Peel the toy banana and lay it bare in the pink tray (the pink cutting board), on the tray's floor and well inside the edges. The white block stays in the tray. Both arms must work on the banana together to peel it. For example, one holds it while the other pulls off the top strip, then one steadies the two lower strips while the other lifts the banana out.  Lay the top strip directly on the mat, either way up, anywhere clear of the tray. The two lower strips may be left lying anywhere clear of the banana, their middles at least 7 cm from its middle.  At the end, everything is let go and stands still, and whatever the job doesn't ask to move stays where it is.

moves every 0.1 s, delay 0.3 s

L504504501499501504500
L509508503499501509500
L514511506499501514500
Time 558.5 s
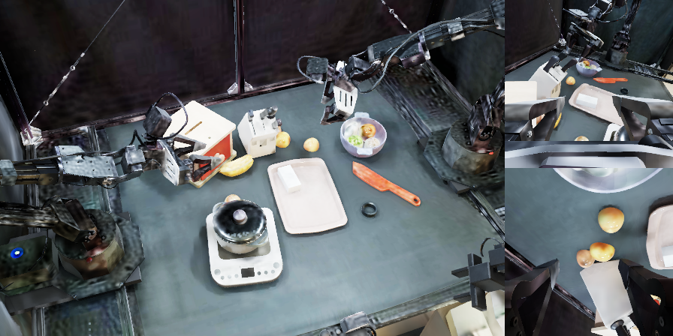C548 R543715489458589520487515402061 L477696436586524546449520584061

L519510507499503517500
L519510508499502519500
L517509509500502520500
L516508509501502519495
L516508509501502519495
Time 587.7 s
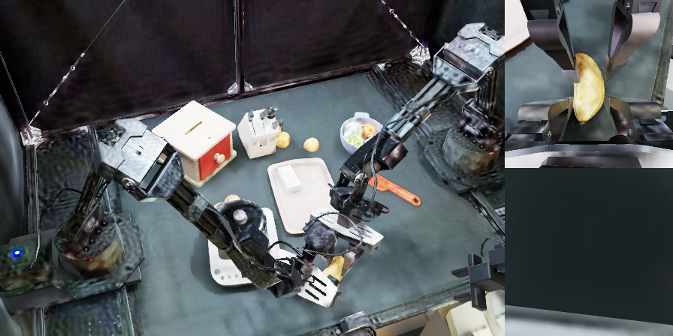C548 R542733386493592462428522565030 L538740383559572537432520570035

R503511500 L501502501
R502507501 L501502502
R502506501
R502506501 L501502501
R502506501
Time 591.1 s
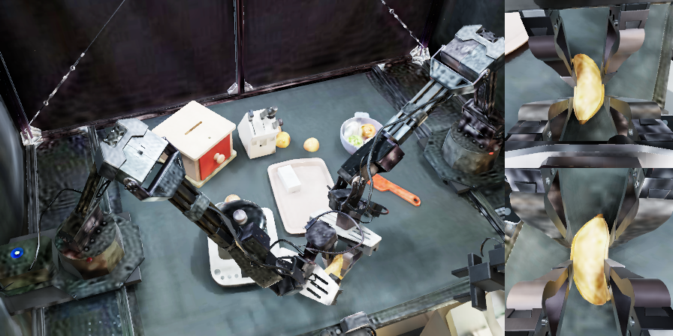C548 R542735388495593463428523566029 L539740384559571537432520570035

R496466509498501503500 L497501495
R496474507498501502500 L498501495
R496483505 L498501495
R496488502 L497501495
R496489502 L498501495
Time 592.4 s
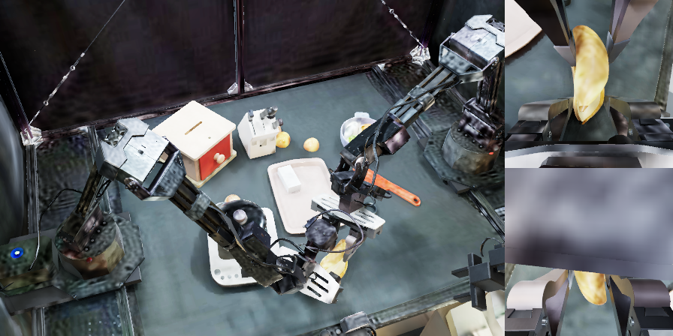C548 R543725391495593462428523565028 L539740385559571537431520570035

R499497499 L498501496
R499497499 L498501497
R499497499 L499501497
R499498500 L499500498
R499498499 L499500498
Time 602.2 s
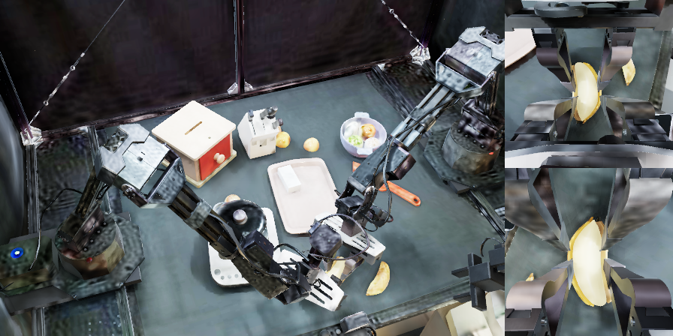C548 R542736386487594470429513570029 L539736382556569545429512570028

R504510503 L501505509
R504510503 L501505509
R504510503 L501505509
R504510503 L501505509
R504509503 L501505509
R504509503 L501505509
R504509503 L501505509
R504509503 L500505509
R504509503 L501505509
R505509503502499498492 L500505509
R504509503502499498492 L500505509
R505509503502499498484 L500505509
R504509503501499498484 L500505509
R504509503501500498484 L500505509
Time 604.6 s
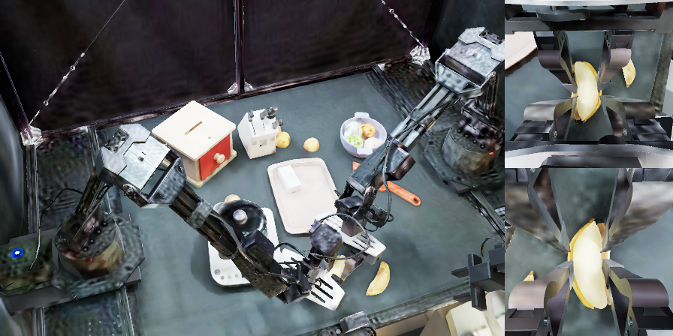C548 R543737387489595472429513570027 L540736384557569546430512570028

R504466503497500503490 L499503503
R504485503 L501497505
R504496502 L502495506
R503496501 L502495506
R503497502 L502496506
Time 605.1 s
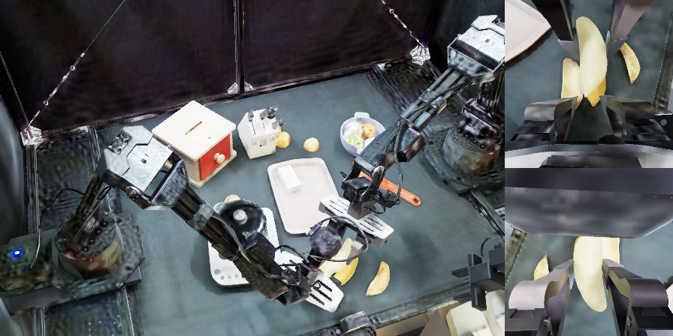C548 R545725389488595471429512569026 L539738383555570545429512569028

R503497502 L501496505
R503497502 L501497504
R503497502 L501497503
R503497502 L501497503
R503497502 L501497502
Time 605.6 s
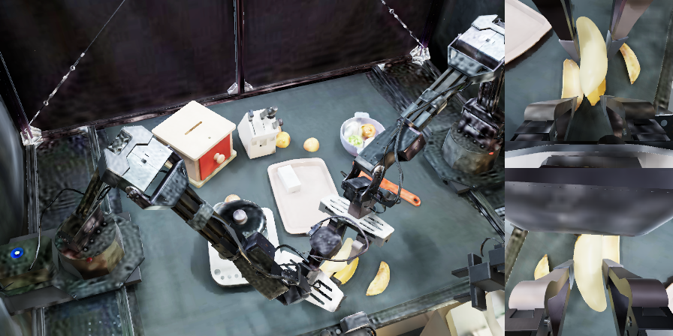C548 R545725389489595471429512569026 L539738383555570545429511570028

R502497501 L501497502
R502497501 L501497502
R502497501 L501497502
R502497501 L501497502
R502498501 L501497502
R502498501 L501497501
R502499501 L501497501
R502499501 L501498500
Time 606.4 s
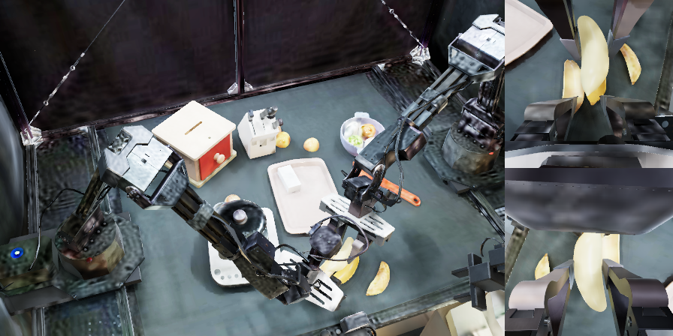C548 R545725389489595471429512569026 L539738384555570546429511569028

R502498501 L501498500
R501498500
hold
hold
hold
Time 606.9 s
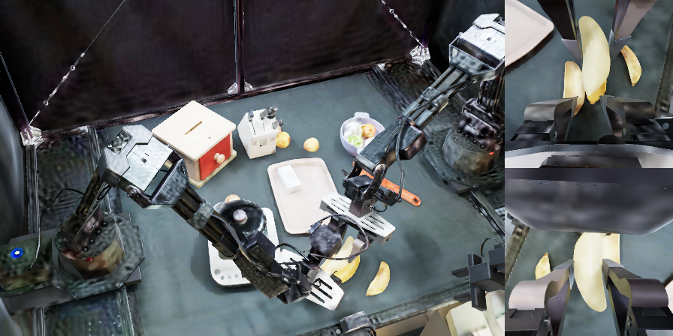C548 R545724389488595471429512569026 L539738384555570546429511569028

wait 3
R499500514499499501490 L499487495500501500517
R496501529497498502490 L498474490500501500517
R491501540496497504490 L496469482500500500511
R489502543495498504490 L495471473
R489503541495497504490 L495473468
R493503528496498503490 L497480475
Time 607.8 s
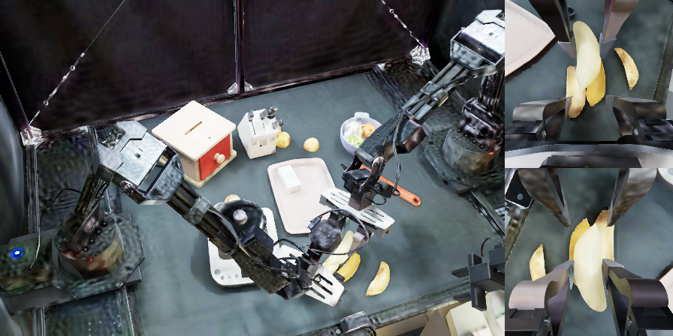C548 R545725395488594469427513567026 L538733384555570546428511568043

R492504528496498503490 L499485481
R491505531495496504490 L499487484
R488506538494496504490 L498487482
R491506530496499502490 L500489483
R492508528496499502490 L501492488
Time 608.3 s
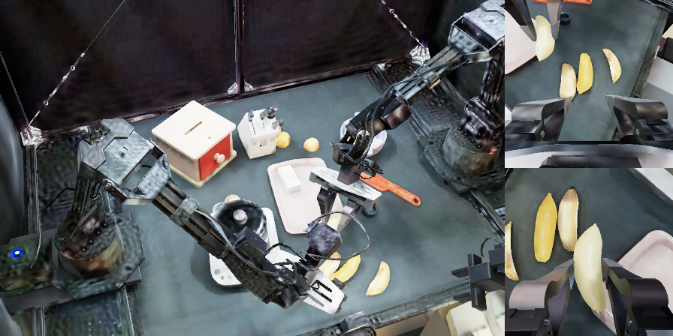C548 R541725410485591462422513562026 L536725376554570547427511568044

R493511526495497503490 L502496493
R491513529495497502490 L502497494
R492514527496499501490 L502497494
R497513517 L503497495
R500515511 L503497495
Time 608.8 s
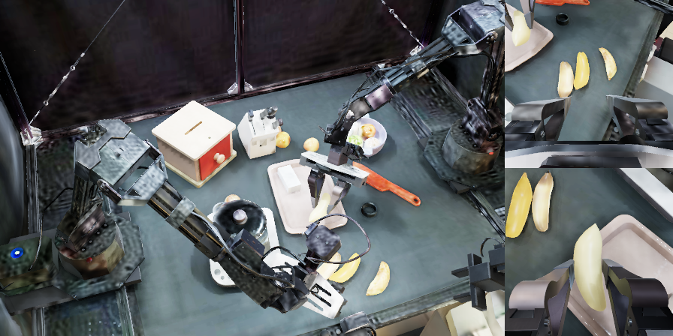C548 R536727423482587454418513556026 L535722373554570547427511568044

R500516508499498499490 L503497495
R500517508 L502498494
R500516508 L502498494
R501515507499499499490 L502498494
R501513505 L502498494
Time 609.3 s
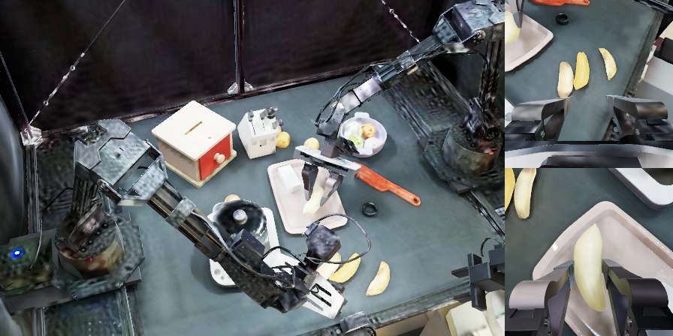C548 R534730430481585450417513554026 L535722373554570547427511568044

R501513504 L502498494
R502514503 L502498495
R502514502 L501499497
R502511502
R502509502
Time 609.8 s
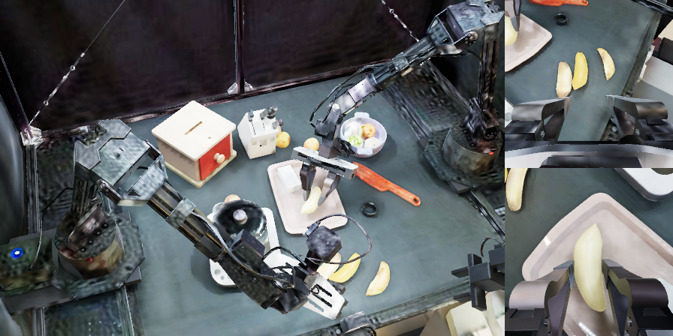C548 R534733432481584449416513553026 L536722372555570546428511568044

R502508502
R501507502
R502507502
R501507502
R502507502
R502507502
R502507502
R502507502
R502507502
R501506501
R501504500
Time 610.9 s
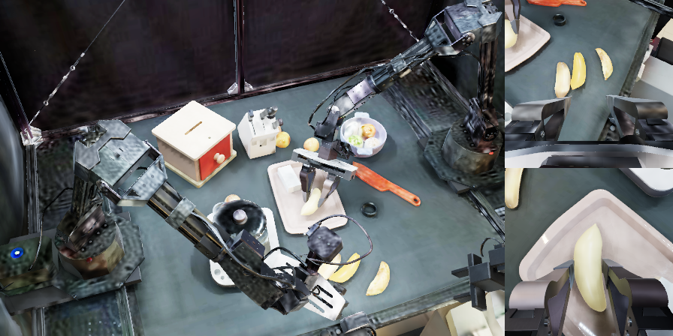C548 R534735432481584449416514553026 L536721371555569546428512569044

R500502500
hold
hold
R500501500499500500520
R500501500499500500520
R501501500500500500514
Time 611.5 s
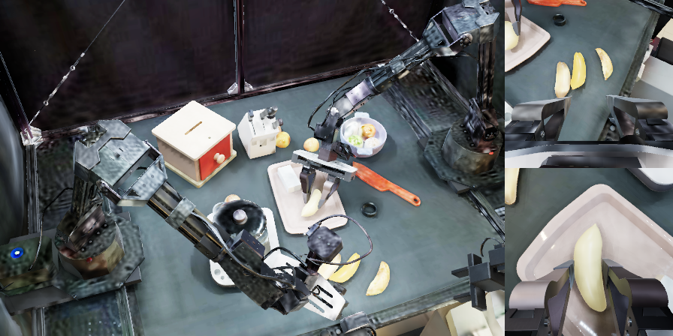C548 R534736432482584449416514553026 L536721371555570546428512569044

hold
hold
hold
hold
R501487501502499498500
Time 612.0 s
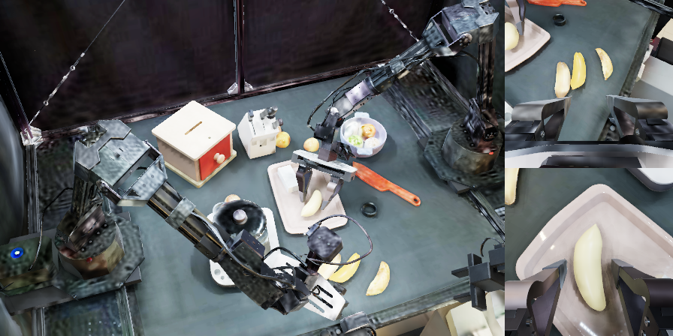C548 R534736432482584449416514553045 L536721371555570546428512569044

R502474502504499497500
R501454509508498497500
R502442516510497496500
R503445518510496497500
R503452518508496498500
R499468512505498500500
R496481507
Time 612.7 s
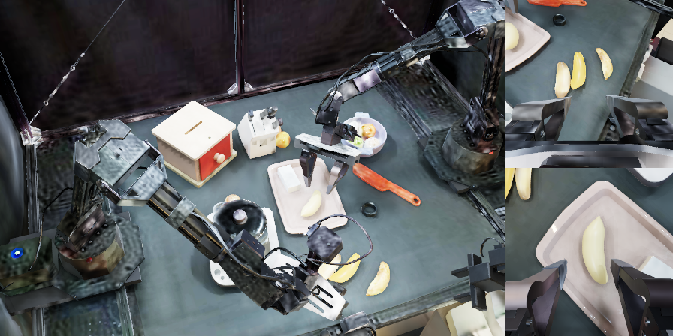C548 R537724437490590457417517554045 L536721371555570546428512569044

R495490502
R495491500
R495491500
R495491500
R495491500
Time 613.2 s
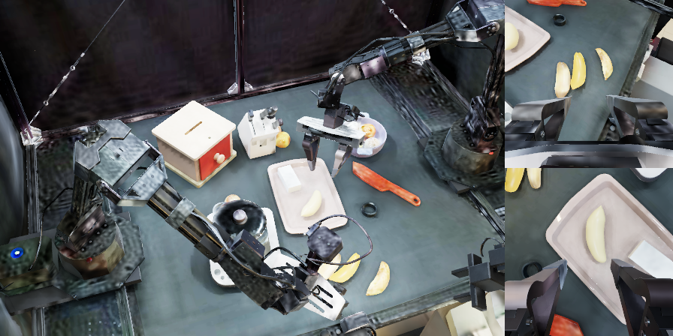C548 R538717440494592462416516552045 L536721371555570546428512569044

R495492500
R496493500
R497496500
R498497500
R498497500
R498497500
R498497500
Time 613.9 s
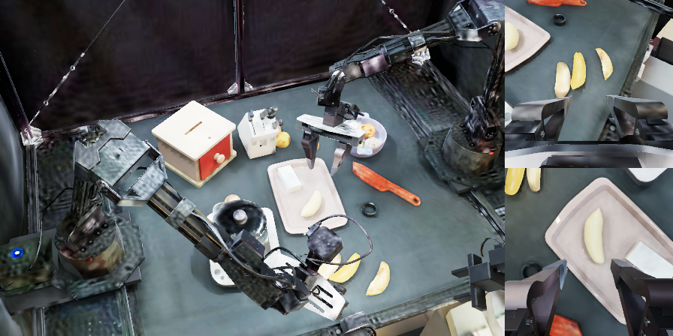C548 R538715440492592462416515553045 L536721371555570546428512569044

R498497500
R498498500
R499498500
hold
hold
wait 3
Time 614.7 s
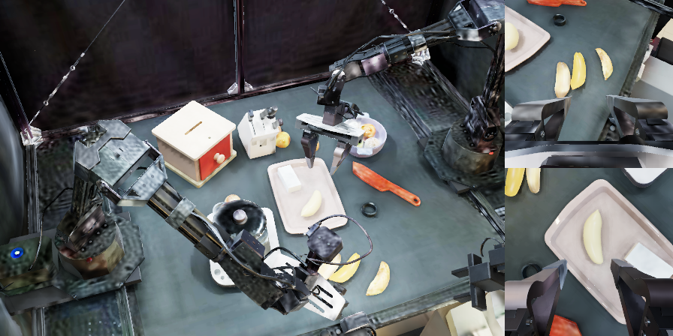C548 R537714440492592462416514553045 L536721371555570546428512569044

hold
hold
hold
hold
hold
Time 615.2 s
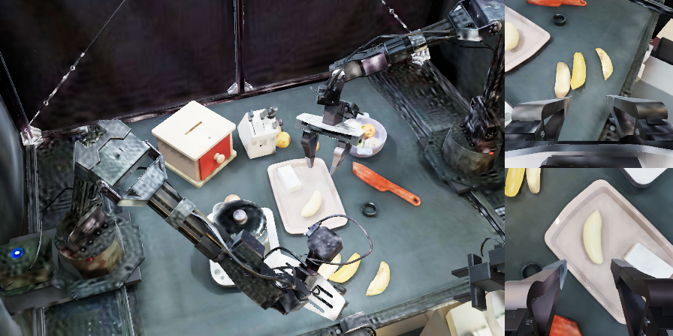C548 R537714440492592462416514553045 L536721371555570546428512569044

hold
hold
hold
hold
hold
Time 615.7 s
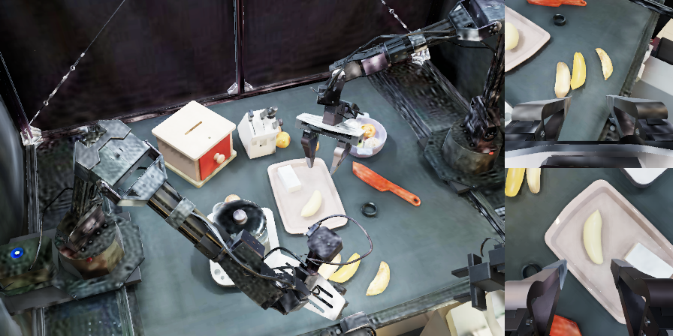C548 R537714440492592462416514553045 L536721371555570546428512569044

done
